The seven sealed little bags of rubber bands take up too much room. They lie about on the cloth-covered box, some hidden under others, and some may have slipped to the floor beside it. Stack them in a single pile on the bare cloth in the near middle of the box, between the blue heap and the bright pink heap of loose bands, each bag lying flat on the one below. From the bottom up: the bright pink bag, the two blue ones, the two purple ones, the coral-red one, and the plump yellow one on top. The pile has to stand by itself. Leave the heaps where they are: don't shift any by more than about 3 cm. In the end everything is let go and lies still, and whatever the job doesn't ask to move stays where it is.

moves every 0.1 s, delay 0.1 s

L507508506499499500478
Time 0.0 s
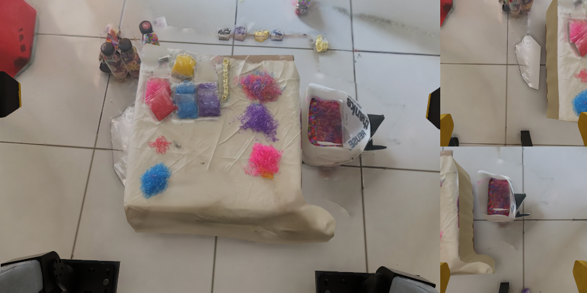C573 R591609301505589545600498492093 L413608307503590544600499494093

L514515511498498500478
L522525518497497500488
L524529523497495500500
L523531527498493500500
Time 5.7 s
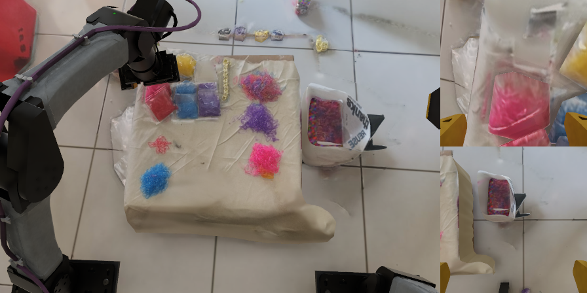C573 R591609301505589545600498492093 L462668346495597524599501517072

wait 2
L499507501500498500500
L499514502500496500500
L499516502499496500500
L499519501499497500500
L498518500
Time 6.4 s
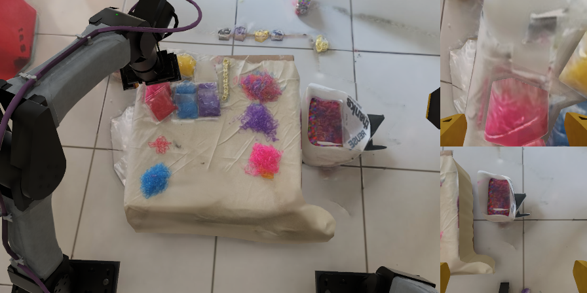C573 R591609301505589545600498492093 L463671347495597524598500520072

L498516500
L497515498
L496518496
L496519495497499501500
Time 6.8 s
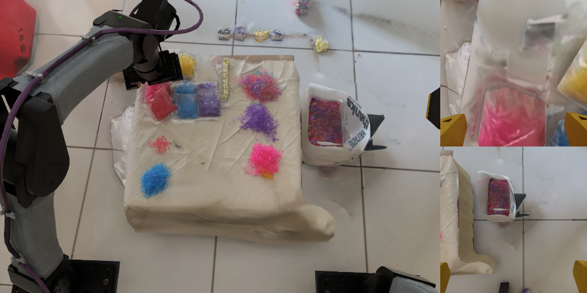C573 R591609301505589545600498492093 L463672349496597526598499520072

L496518495497499501500
L496516495497499501500
L496515495497499501500
L496513494
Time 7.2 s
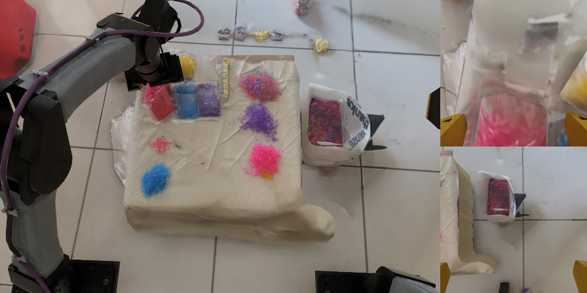C573 R591609301505589545600498492093 L464675349496597525598499521072

L495512494
L495510494
L495510494
L495510494
L495510493
L495510493
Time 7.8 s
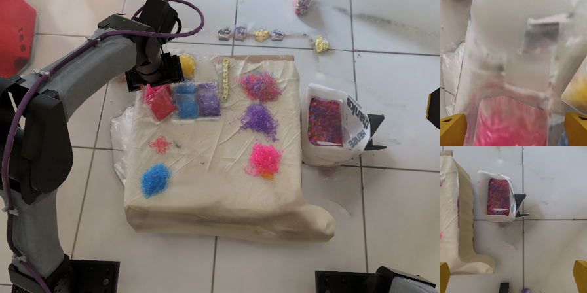C573 R591609301505589545600498492093 L464675350496597525598499521072

L496509494
L497507495
L496507496
L496506496
L496506496
L497506496
L497506495
L497506496
L497506496
L496506496
L496506496
L497506496
L497506496
L497506496
L496506496
L497506496
L497505496
L498505496
L497505496
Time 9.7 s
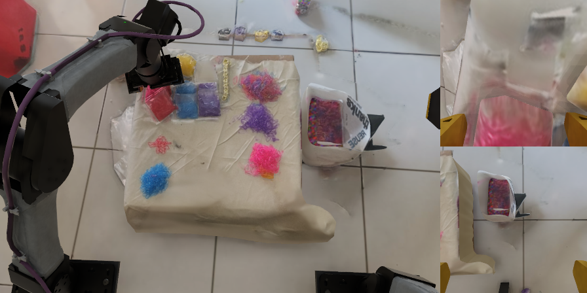C573 R591609301505589545600498492093 L463676349495597524598500521072

L496506493
L495507490
L496506490
L497501494
L497501494499500500495
